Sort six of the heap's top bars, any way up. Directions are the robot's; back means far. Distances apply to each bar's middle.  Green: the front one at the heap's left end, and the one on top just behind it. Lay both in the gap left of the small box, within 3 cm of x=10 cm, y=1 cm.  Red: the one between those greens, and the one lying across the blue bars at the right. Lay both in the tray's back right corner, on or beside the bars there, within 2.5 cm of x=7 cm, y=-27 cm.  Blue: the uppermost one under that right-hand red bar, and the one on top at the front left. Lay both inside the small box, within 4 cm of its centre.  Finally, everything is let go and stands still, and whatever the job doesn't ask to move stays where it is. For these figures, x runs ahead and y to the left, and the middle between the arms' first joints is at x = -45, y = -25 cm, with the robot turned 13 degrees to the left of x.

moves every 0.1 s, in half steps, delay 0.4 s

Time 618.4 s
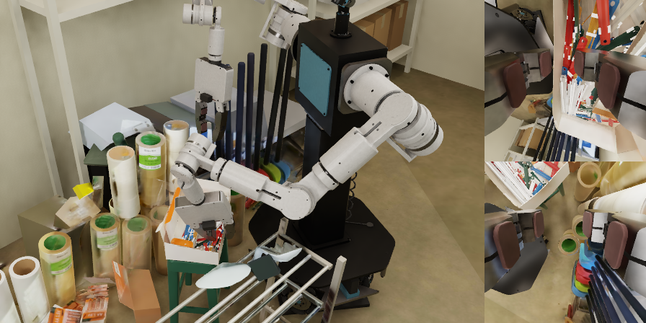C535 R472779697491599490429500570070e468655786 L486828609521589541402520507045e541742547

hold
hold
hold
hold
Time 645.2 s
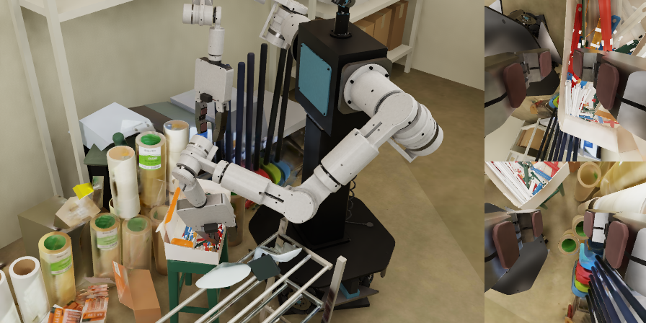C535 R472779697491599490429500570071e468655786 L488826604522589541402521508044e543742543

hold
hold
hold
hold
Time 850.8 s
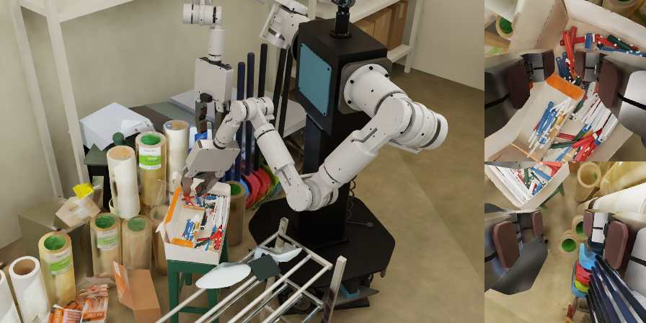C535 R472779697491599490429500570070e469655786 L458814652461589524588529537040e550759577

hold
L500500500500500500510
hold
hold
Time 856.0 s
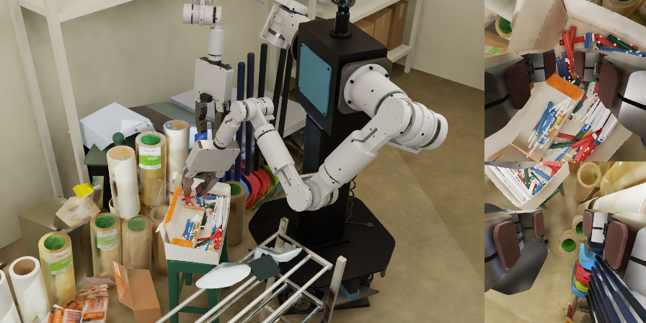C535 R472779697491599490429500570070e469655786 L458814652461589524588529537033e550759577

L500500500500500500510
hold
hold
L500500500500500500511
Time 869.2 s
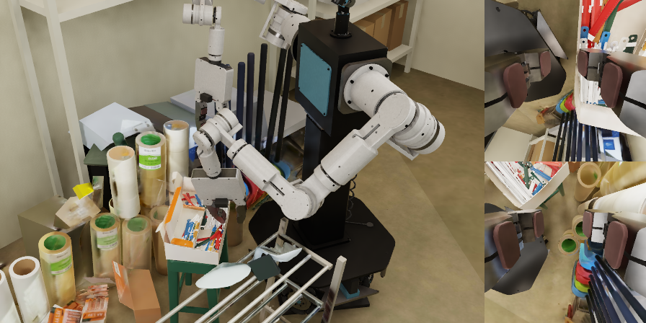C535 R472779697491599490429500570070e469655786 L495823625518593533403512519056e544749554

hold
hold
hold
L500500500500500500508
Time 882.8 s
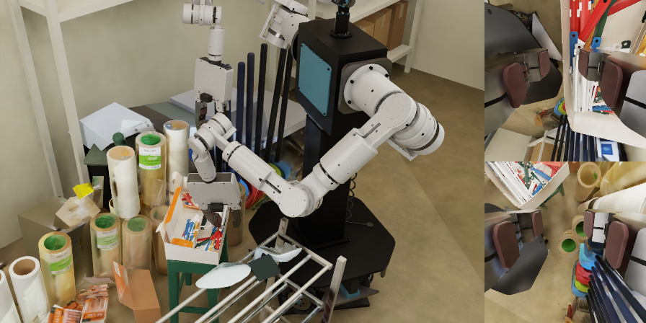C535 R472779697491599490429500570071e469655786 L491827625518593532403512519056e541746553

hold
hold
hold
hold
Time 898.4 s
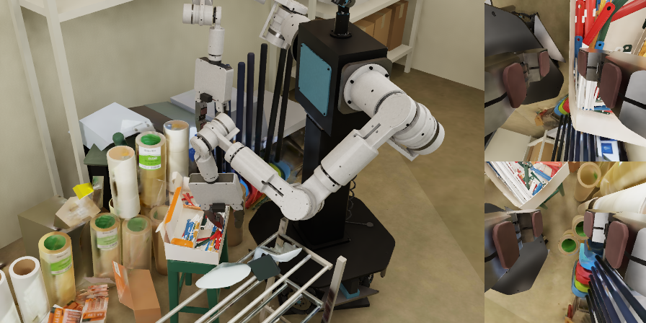C535 R472779697491599490429500570071e469655786 L493826623518593532402512519056e543747551

hold
hold
L500502500
L502504501
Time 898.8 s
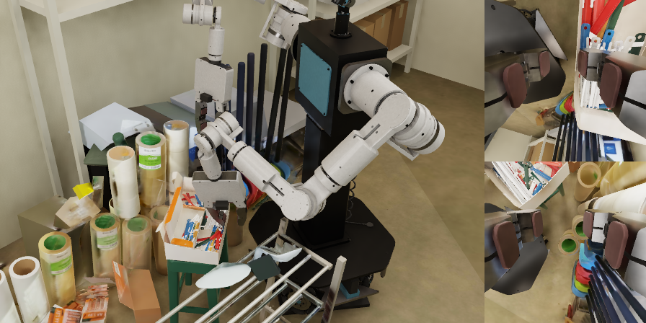C535 R472779697491599490429500570070e469655786 L495826627518593532403512519056e543748553

L502504501
L500504500
L500504500
L500500500
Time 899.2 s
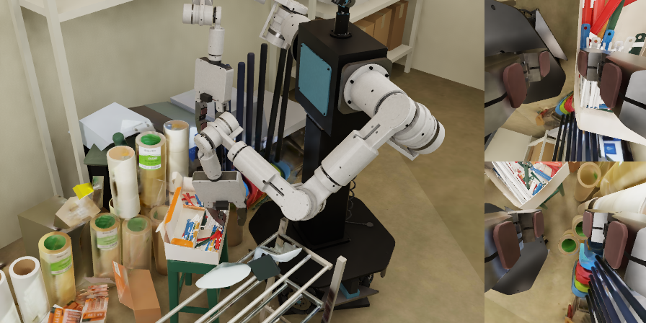C535 R472779697491599490429500570070e469655786 L495827627518593532403512519056e543748553

L500500500
hold
hold
hold
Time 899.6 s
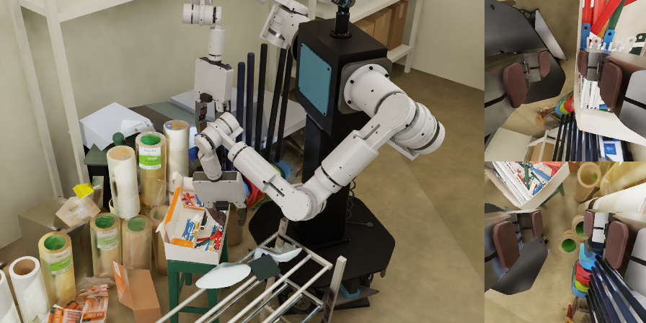C535 R472779697491599490429500570071e469655786 L495827627518593532403512519056e544748553

L497500501
L493500502
L494500500
L494498500
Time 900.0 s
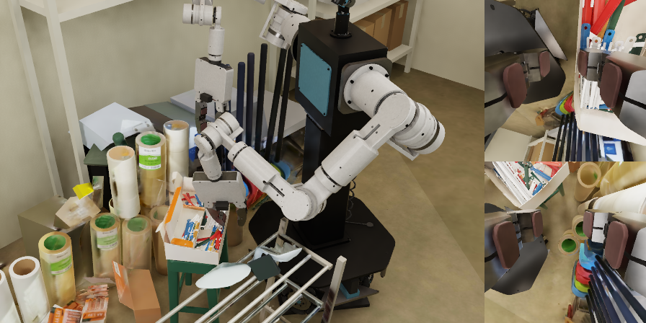C535 R472779697491599490429500570070e469655786 L495827627518593532403512519056e544748553

L494500500
L495500502
L495500502
L496498501
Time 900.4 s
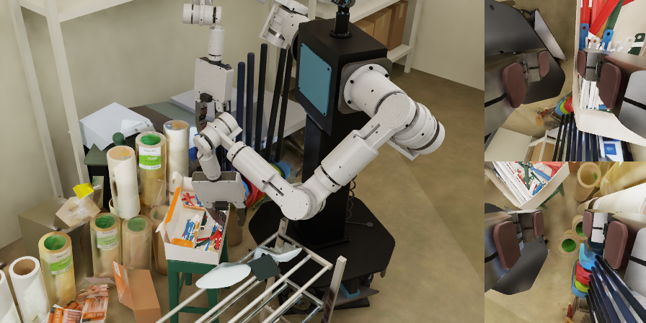C535 R472779697491599490429500570070e469655786 L495827627518593532403512519055e543748553

L496498501
L496500501
L496500501
L496500501
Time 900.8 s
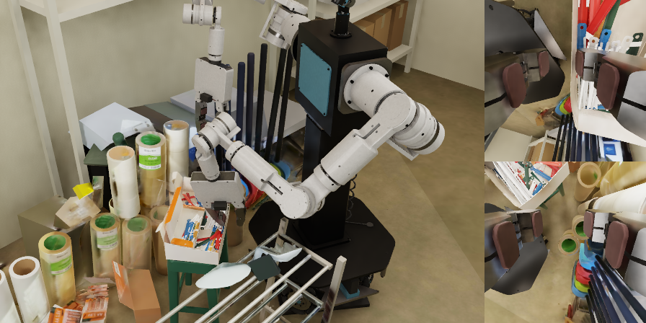C535 R472779697491599490429500570071e469655786 L494827627518593532403512519055e542747554

L496500501
L495500502
L495498502
L496498501
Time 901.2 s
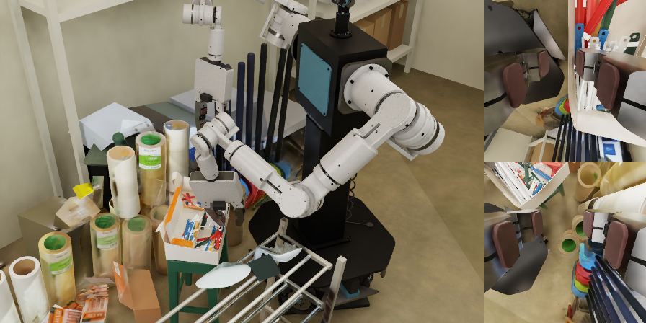C535 R472779697491599490429500570070e469655786 L493827627518593532403512519056e542747554

hold
hold
hold
hold
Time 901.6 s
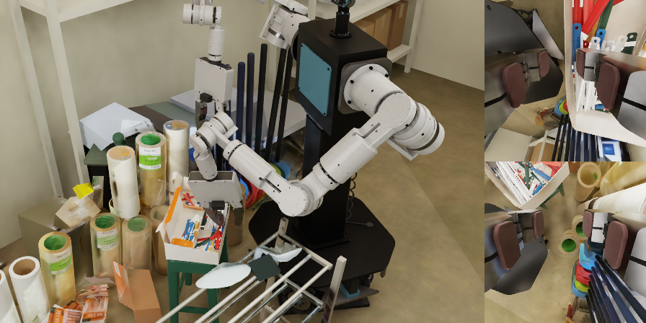C535 R472779697491599490429500570070e469655786 L492827627518593532403512519055e541746555

hold
hold
L500500500500500500507
hold
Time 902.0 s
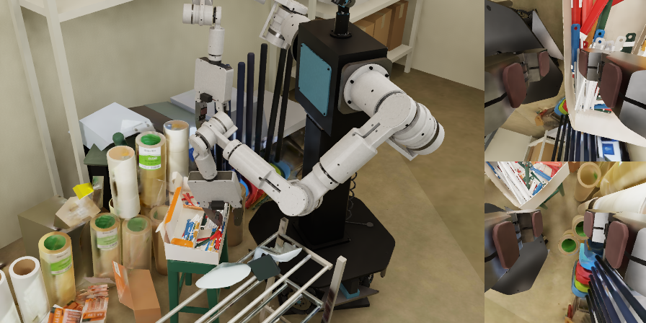C535 R472779697491599490429500570071e469655786 L492827627518593532403512519056e541746555

hold
hold
L500500500500500500507
hold
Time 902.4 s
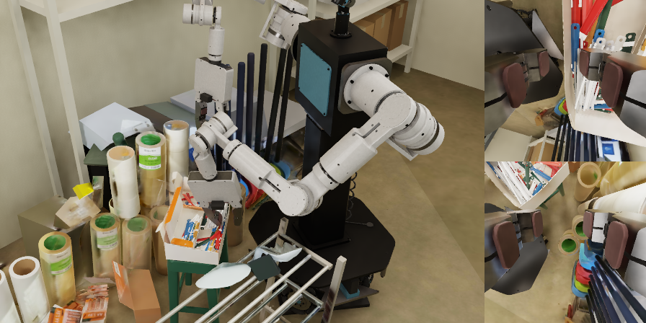C535 R472779697491599490429500570070e469655786 L492827627518593532403512519056e541746555

hold
hold
L500500500500500500505
hold
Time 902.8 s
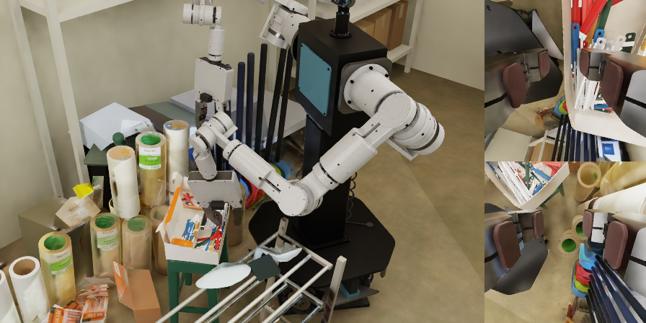C535 R472779697491599490429500570070e469655786 L492827627518593532403512519055e541746555

hold
L500500500500500500508
hold
hold
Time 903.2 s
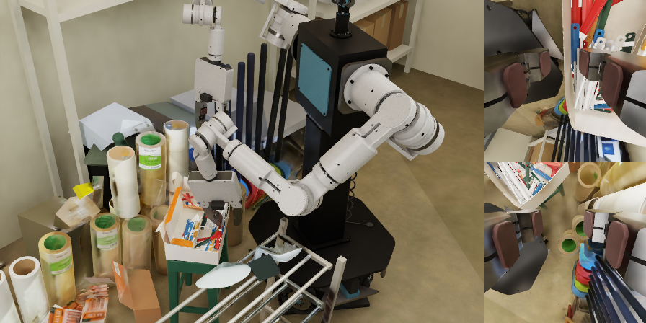C535 R472779697491599490429500570071e469655786 L492827627518593532403512519052e541746555

L500500500500500500505
hold
hold
hold
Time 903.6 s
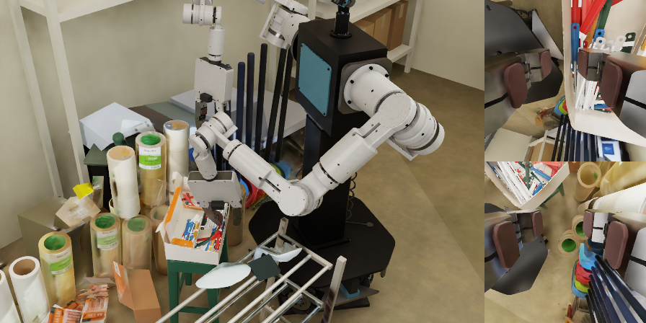C535 R472779697491599490429500570070e469655786 L492827627518593532403512519053e541746555

L500500500500500500508
hold
hold
L500500500500500500506
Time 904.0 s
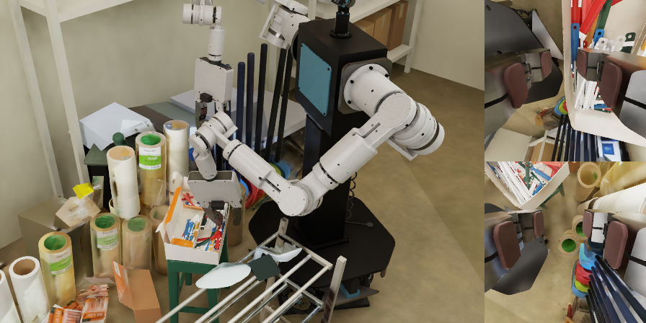C535 R472779697491599490429500570070e469655786 L492827627518593532403512519054e541746555

L500500500500500500505
hold
hold
L501500498500500500508
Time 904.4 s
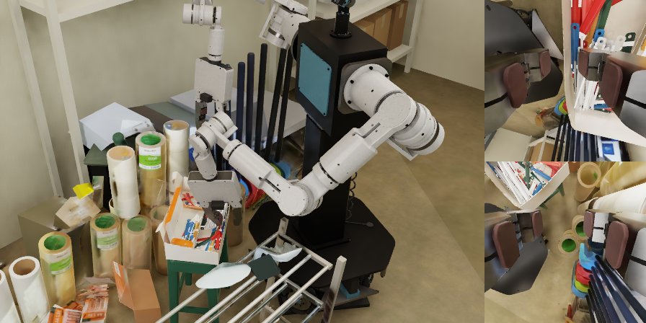C535 R472779697491599490429500570071e469655786 L492827627518593532403512519056e541746555

hold
hold
hold
L499500502500500500505
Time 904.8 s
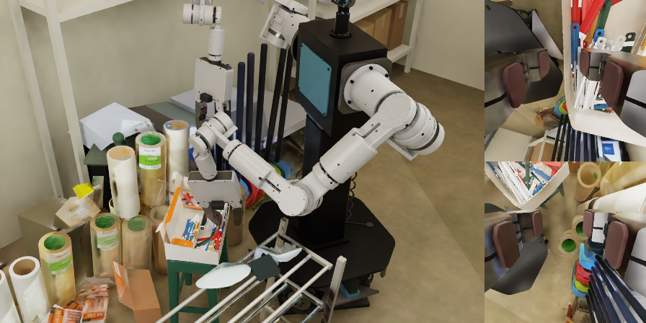C535 R472779697491599490429500570070e469655786 L492827627518593532403512519058e541746555

hold
hold
L500500500500500500508
hold
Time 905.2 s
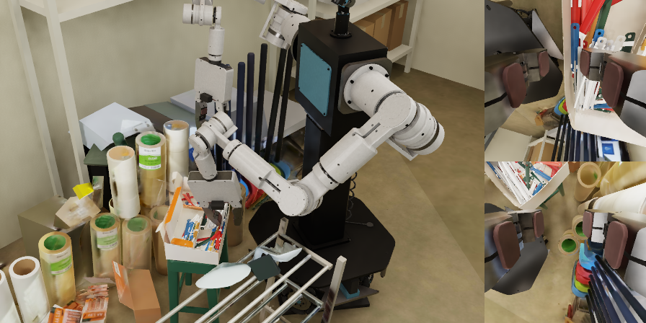C535 R472779697491599490429500570070e469655786 L491827627518593532403512519057e541746555

hold
hold
L500500500500500500505
hold
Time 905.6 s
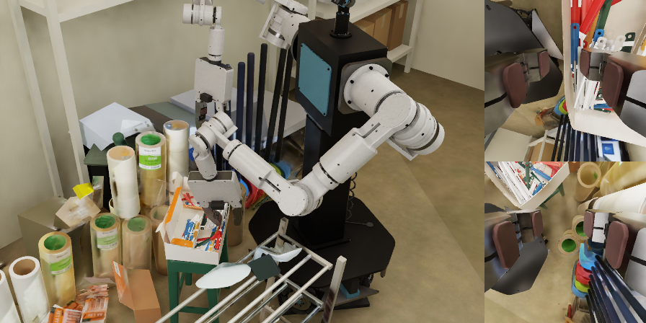C535 R472779697491599490429500570071e469655786 L491827627518593532403512519055e541746555

hold
L500500500500500500508
hold
hold
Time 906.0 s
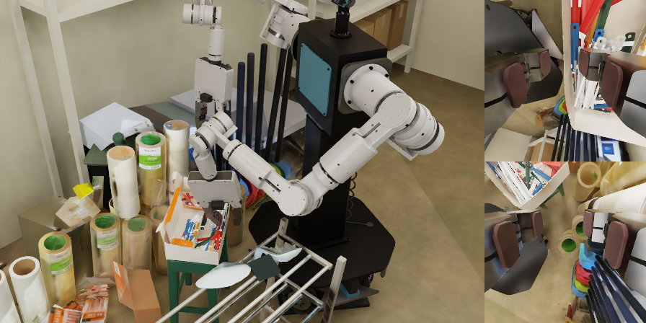C535 R472779697491599490429500570070e469655786 L491827627518593532403512519053e541746555

L500500500500500500505
hold
hold
hold
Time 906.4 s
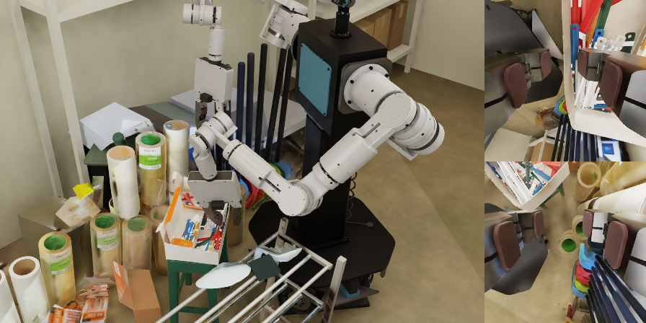C535 R472779697491599490429500570070e469655786 L491827627518593532403512519053e541746555

L500500500500500500507
hold
hold
hold
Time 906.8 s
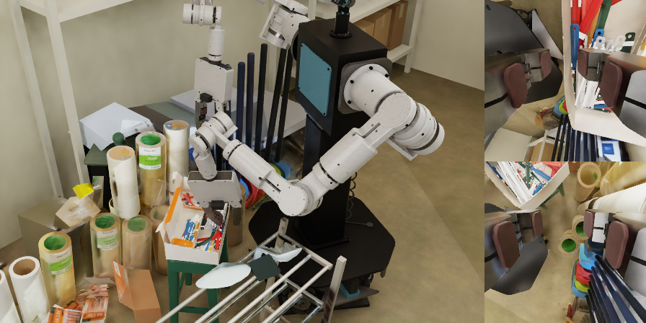C535 R472779697491599490429500570071e469655786 L491827627518593532403512519055e541746555

L500500500500500500507
hold
hold
L498500499500500500507
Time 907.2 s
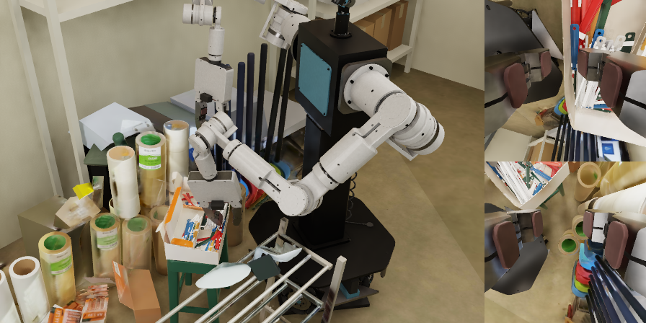C535 R472779697491599490429500570070e469655786 L491827627518593532403512519055e541746555

hold
hold
hold
L500500500500500500506
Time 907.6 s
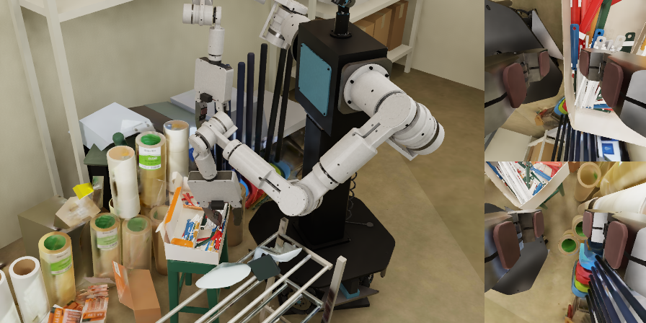C535 R472779697491599490429500570070e469655786 L491827627518593532403512519058e541746555

hold
hold
L500500500500500500507
hold
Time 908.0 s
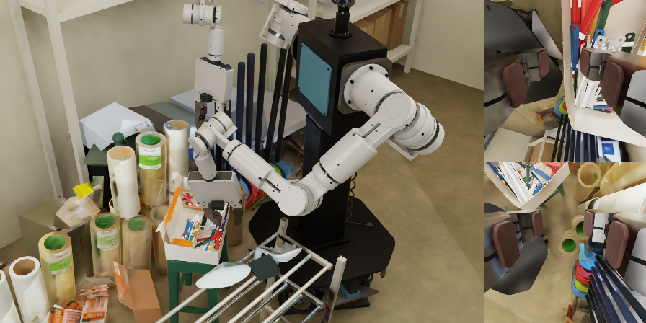C535 R472779697491599490429500570071e469655786 L491827627518593532403512519057e541746555

hold
hold
L500500500500500500507
hold
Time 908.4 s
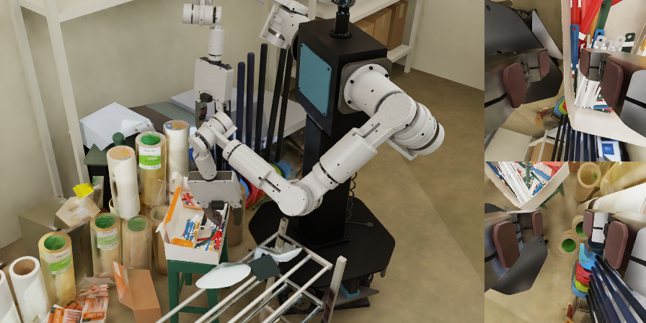C535 R472779697491599490429500570070e469655786 L491827627518593532403512519055e541746555

hold
L500500500500500500507
L503496499
L503490497
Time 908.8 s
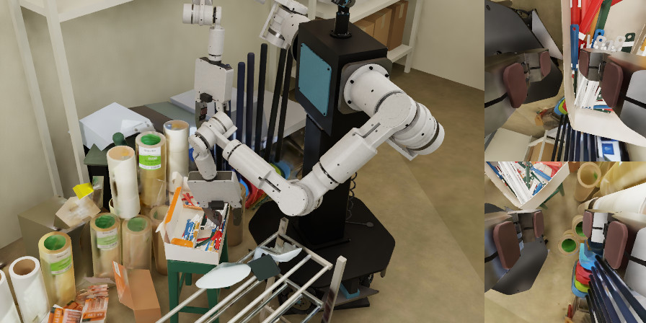C535 R472779697491599490429500570070e469655786 L491827627518593532403512519053e541746555

L510492484
L517496472500500500507
L515504471
L513512477
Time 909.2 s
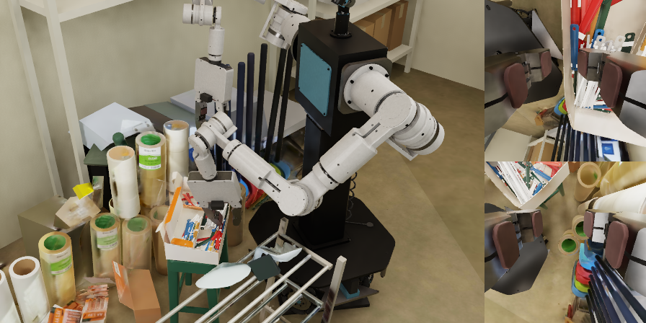C535 R472779697491599490429500570071e469655786 L491827627518593532403512519051e541746554

L507508486500500500507
L504502495
hold
hold
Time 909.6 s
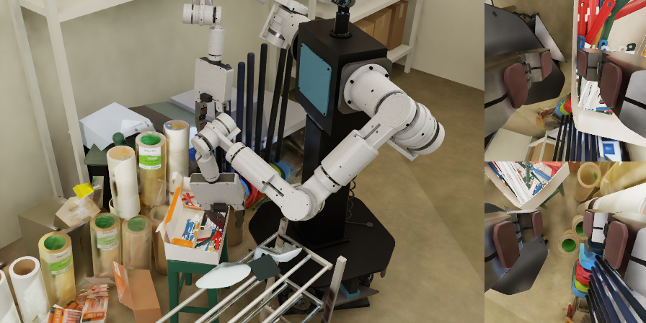C535 R472779697491599490429500570070e469655786 L494826623518593532403512519054e543747551

L500500500500500500508
hold
hold
hold
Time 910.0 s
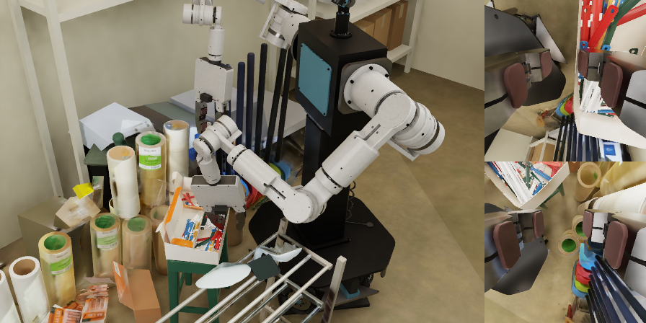C535 R472779697491599490429500570070e469655786 L494827621518593532403512519054e544748550

L500502500500500500508
hold
hold
hold
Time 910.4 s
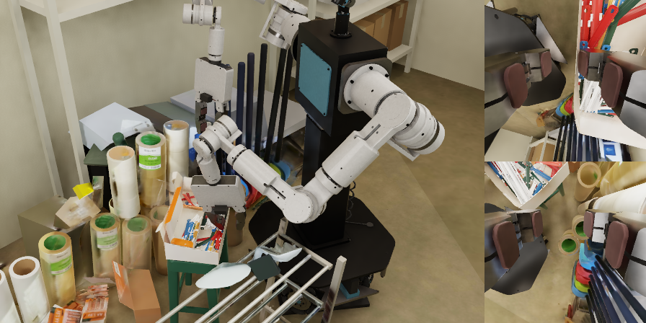C535 R472779697491599490429500570071e469655786 L494827621518593532403512519055e544748550

L500500500500500500506
hold
hold
L500500500500500500505
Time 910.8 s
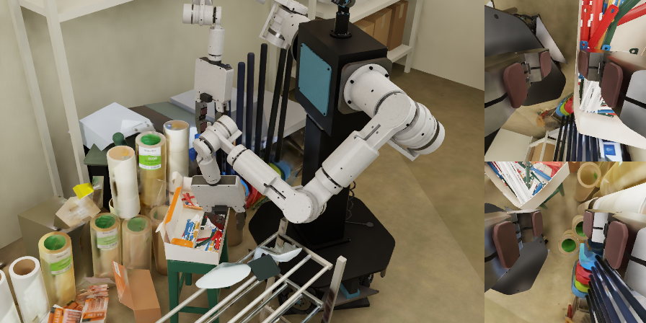C535 R472779697491599490429500570070e469655786 L494827621518593532403512519056e544748550

L500500500500500500505
hold
hold
L500500500500500500506
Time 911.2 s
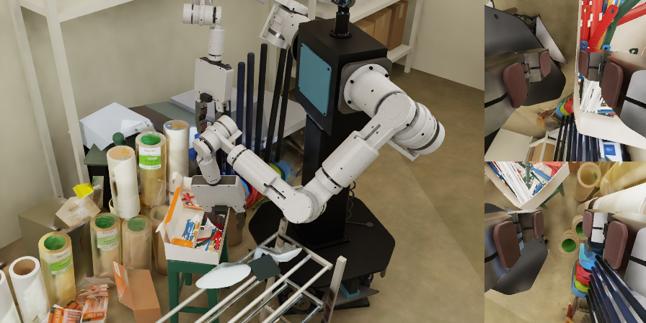C535 R472779697491599490429500570070e469655786 L494827621518593532403512519056e544748550

L499500502500500500505
hold
hold
L501500498500500500506
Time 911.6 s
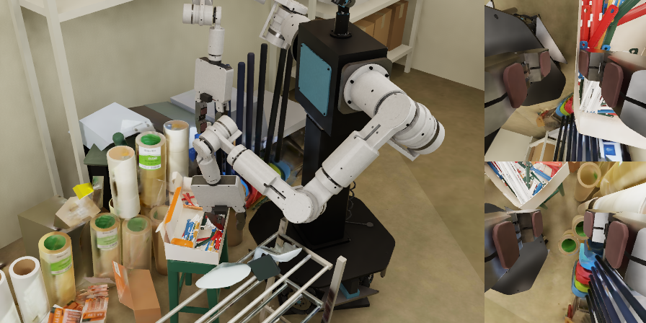C535 R472779697491599490429500570071e469655786 L494827621518593532403512519057e544748550

hold
hold
L500502500
L500504500500500500508
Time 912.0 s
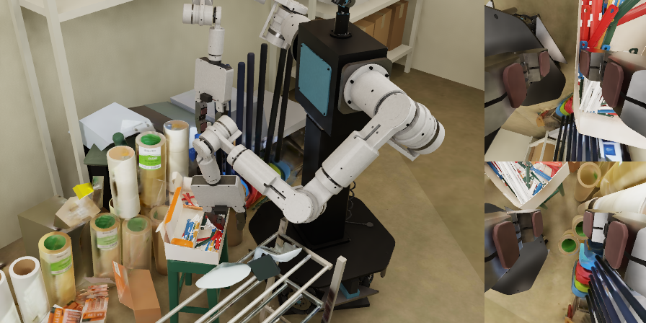C535 R472779697491599490429500570070e469655786 L494827621518593532403512519058e544748550

hold
L500502500
L498504499
L500504500500500500507
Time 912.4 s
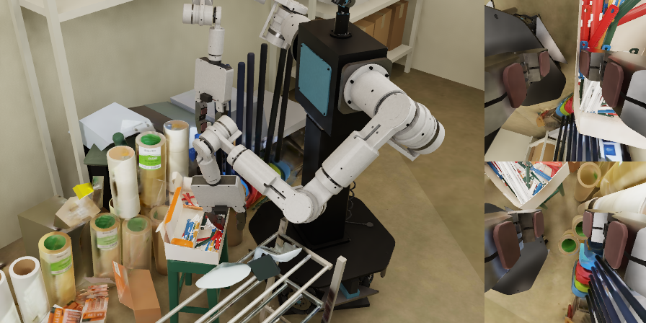C535 R472779697491599490429500570070e469655786 L494827621518593532403512519058e544748550

L500502500
L500504500
hold
L500504500500500500508
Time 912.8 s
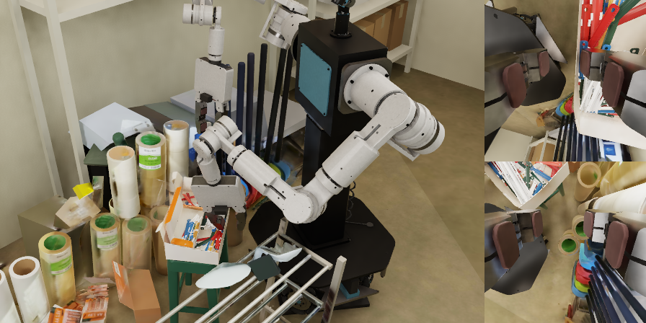C535 R472779697491599490429500570071e469655786 L494827622518593532403512519058e544748550

hold
L500504500
hold
L500504500500500500505
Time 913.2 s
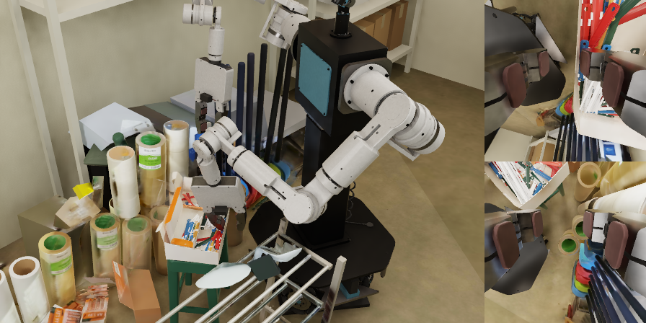C535 R472779697491599490429500570070e469655786 L494828622518593532403512519058e545748550

L500504500
L500504500
L502504501
hold
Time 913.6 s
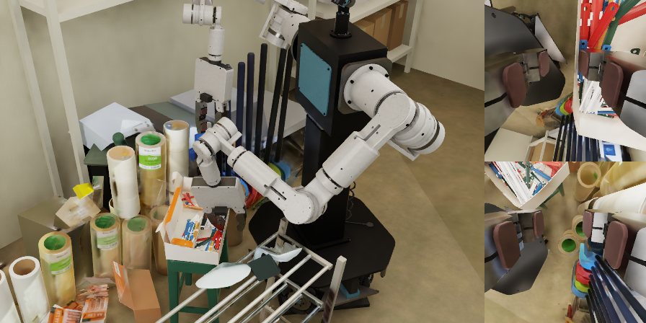C535 R472779697491599490429500570070e469655786 L494828622517593533403512519056e545749550

L500500500
L500500500
L502500494
L501494496
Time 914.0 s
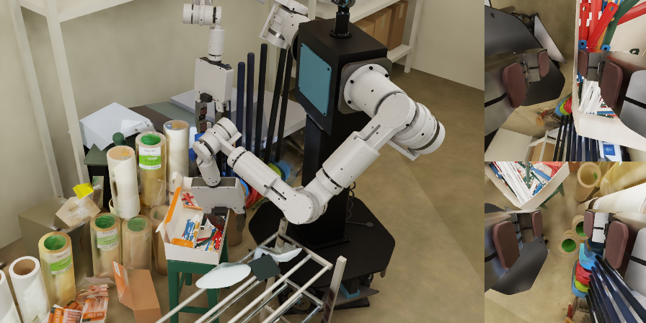C535 R472779697491599490429500570071e469655786 L494829622517593533403511519055e545749550

L500494500
hold
hold
L498500499
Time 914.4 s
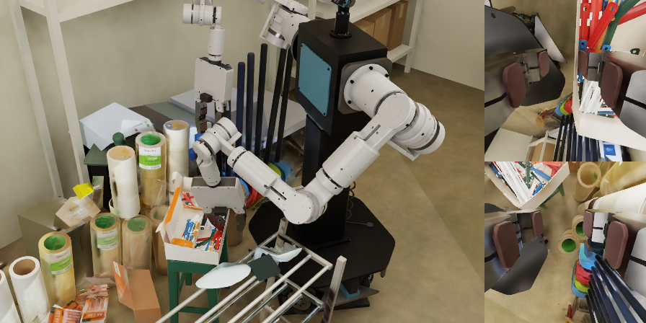C535 R472779697491599490429500570070e469655786 L494829622517593533403511520056e545749550

L496500501
L494500500
L494500500
L496500501
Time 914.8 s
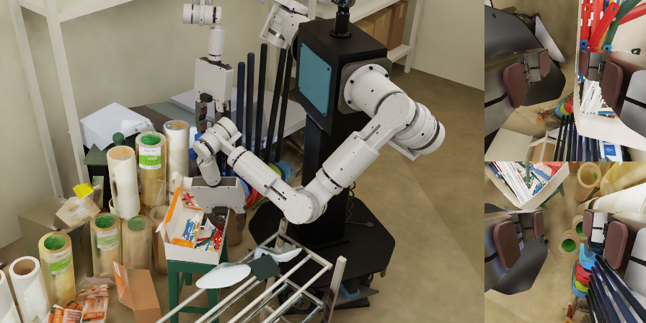C535 R472779697491599490429500570070e469655786 L494828622518593533403512519056e545749550

L495500502
L496500501
L496498501
L496500501
